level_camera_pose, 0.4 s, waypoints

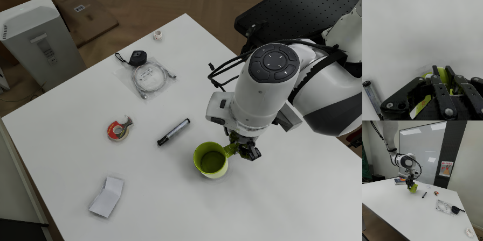R 146 613 231, 4 100 -1, 46 -2 -89, 18. Camera 691, 0 89 45, 100 0 0
R537653308504600499546498411018

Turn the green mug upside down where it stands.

R535642303541591504511499401000
